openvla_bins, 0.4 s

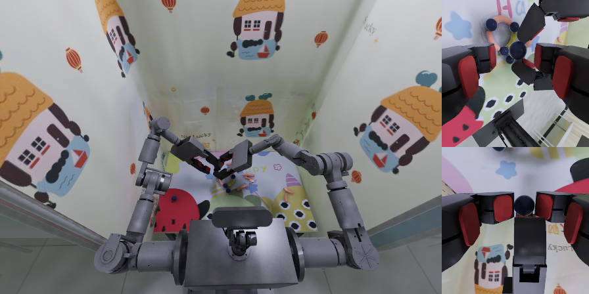R -28 142 1197, -67 41 62, -14 76 -64, 6. L -48 140 1171, 64 55 53, 75 -31 -59, 78. Camera 1162, 0 -65 -76

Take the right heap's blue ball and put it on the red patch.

119 121 122 128 128 128 0 128 128 128 128 128 128 235
